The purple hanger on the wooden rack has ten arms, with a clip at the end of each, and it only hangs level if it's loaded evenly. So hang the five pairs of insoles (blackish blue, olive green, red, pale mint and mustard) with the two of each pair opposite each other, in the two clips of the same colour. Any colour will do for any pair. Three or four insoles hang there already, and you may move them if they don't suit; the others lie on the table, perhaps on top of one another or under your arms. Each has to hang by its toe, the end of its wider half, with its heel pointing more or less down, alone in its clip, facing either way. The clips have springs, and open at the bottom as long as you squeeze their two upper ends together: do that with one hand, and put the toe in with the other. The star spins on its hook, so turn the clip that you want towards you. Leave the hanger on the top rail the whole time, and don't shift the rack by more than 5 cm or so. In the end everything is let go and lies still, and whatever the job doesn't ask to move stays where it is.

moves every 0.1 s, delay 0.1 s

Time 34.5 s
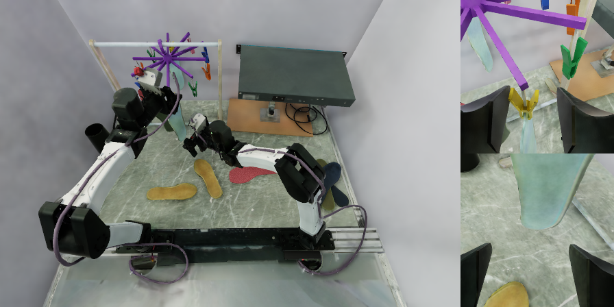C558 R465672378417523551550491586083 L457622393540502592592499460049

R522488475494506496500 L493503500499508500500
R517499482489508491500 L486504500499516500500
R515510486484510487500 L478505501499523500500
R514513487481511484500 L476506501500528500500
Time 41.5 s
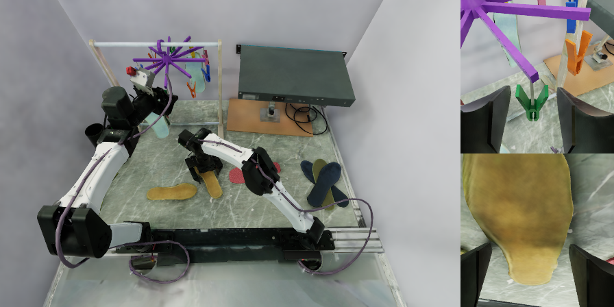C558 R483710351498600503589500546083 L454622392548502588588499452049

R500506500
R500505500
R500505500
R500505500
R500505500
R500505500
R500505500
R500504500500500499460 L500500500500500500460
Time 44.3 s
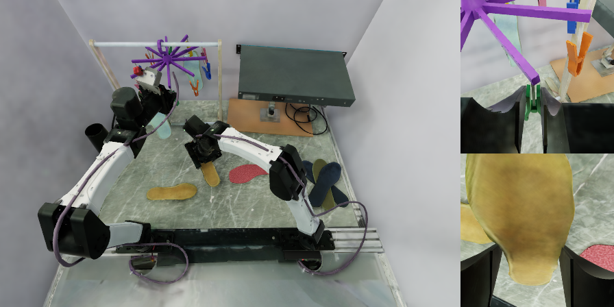C558 R480687357468591528582511557060 L457622393540502592592500460014

R481450528526491525490
R480449528527491526490
R479450527527491526490
R479451525527490526490
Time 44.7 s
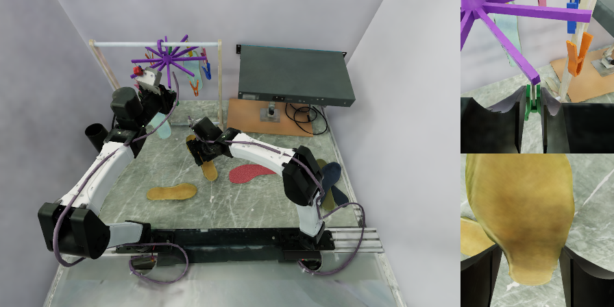C558 R478683362452578541576514563060 L457622393540502592592500460014

R478451524527490527490
R477449525527490527490
R476447527528490528490
R472446535528490528490
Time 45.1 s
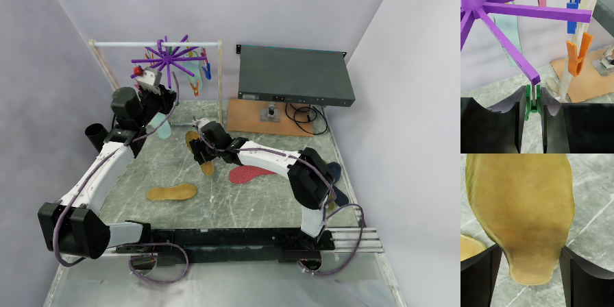C558 R476683366439563548570515569060 L457622393540502592592500460013

R469446541529490528490
R468449543526491525490
R470462540522492520490
R474474532518492514490
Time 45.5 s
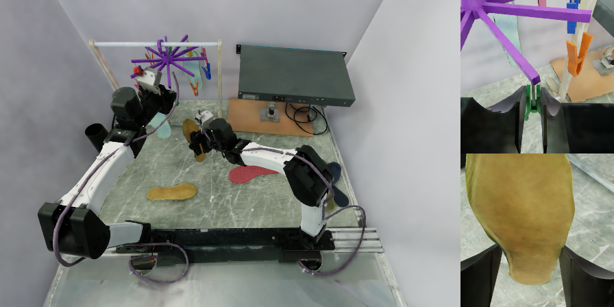C558 R469676377424536555562515577060 L457622393540502592592500460013

R479470523515494512490
R480461520515494512490
R482458519514495511490
R482461520514495510490
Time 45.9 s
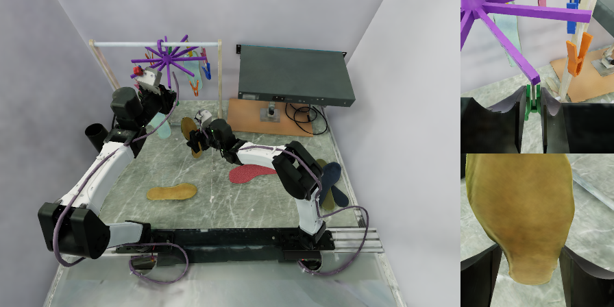C558 R466677383420527554559514580060 L457622393540502592592500460013

R485469519512496509490
R488474516511497507490
R488474515510497507490
R488472515510497507490
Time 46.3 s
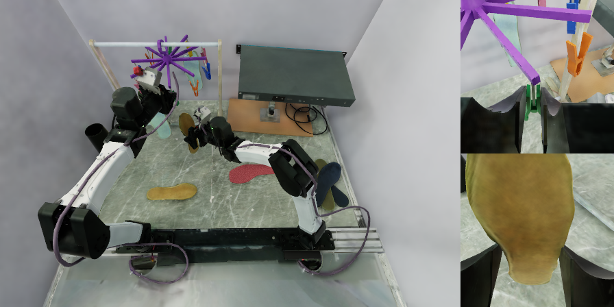C558 R463676386418521554557513581060 L457622393540502592592500460013

R488470515511497507490
R491471513510497507490
R492472510509497506490
R493473508508498505490
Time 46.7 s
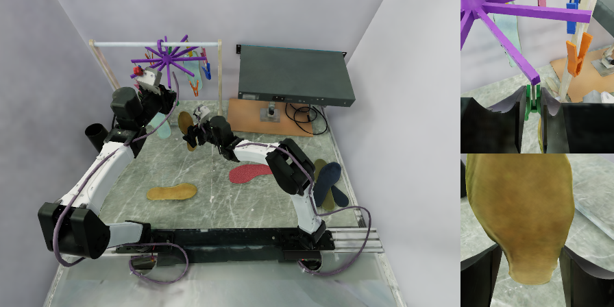C558 R462675388417518553556513582060 L457622393540502592592500460013

R493473508508498504490
R493473507508498504490
R493474507508498504490
R495477506507498504490
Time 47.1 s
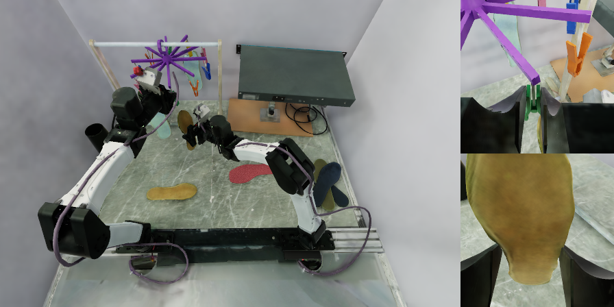C558 R461673389417516553555512583060 L457622393540502592592500460013

R497486504504499502490
R500495502
hold
R500503500
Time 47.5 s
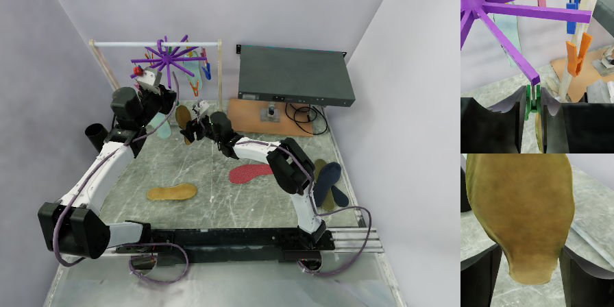C558 R460668391416510553553509584060 L457622393540502592592500460013

R500503499
R500503500
R500503500
R500503500
R500503500
R500502500
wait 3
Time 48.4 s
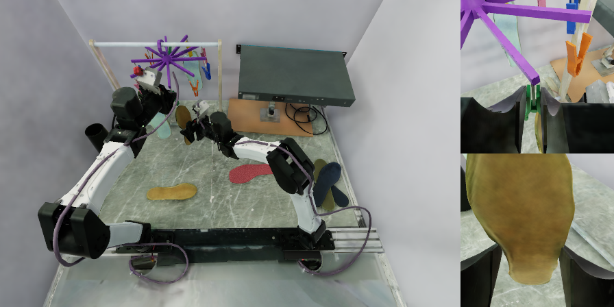C558 R460668391416511552553509584060 L457622393540502592592500460013

R500497498
R500492497
R500483497
R499474497
